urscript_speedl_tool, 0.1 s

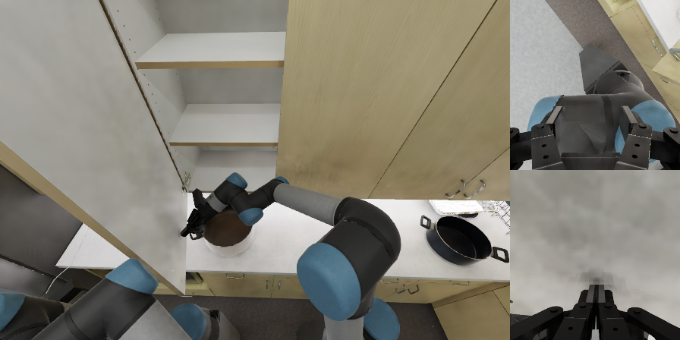R -286 734 363, -73 52 -44, -36 25 90, 1. L -375 644 55, 11 99 5, 63 -10 77, 50. Camera 1161, -2 73 68, 100 2 0

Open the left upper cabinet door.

speedl(in_tool([0.037, 0.011, 0.045, -0.02, 0.02, 0.02]), a=5) # right
rq_move(255) # right
speedl(in_tool([0.000, 0.000, 0.000, 0.00, 0.00, 0.00]), a=5) # left
rq_move(105) # left
